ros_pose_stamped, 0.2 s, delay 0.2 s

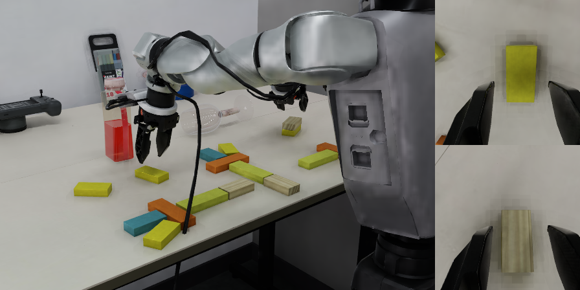R 401 -242 59, 30 -62 -72, -89 -45 2, 42. L 378 155 49, 23 6 -97, 24 -97 -1, 42. Camera -393 630 386, 73 -60 -34, -63 -77 0
right_pose: {position: {x: 0.4007, y: -0.2424, z: 0.0592}, orientation: {x: 0.792, y: -0.483, z: 0.314, w: 0.203}}
right_gripper: {position: 0.0420}
left_pose: {position: {x: 0.3782, y: 0.1551, z: 0.0490}, orientation: {x: -0.985, y: -0.119, z: -0.120, w: 0.018}}
left_gripper: {position: 0.0425}

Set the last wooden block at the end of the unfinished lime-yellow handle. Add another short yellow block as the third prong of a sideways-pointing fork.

right_pose: {position: {x: 0.3998, y: -0.2400, z: 0.0542}, orientation: {x: 0.792, y: -0.483, z: 0.314, w: 0.202}}
right_gripper: {position: 0.0433}
left_pose: {position: {x: 0.3791, y: 0.1540, z: 0.0439}, orientation: {x: -0.985, y: -0.118, z: -0.122, w: 0.018}}
left_gripper: {position: 0.0431}
